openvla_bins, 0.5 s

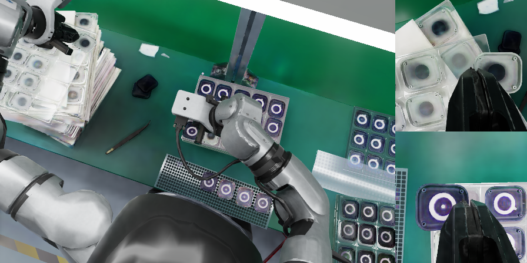R -4 -21 666, -45 6 89, 29 -94 21, 2. L -236 -184 575, 23 -13 96, 83 55 -13, 1. Camera 720, 0 -22 -98

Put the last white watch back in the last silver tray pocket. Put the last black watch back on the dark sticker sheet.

128 135 126 128 128 128 0 147 140 127 129 132 143 0
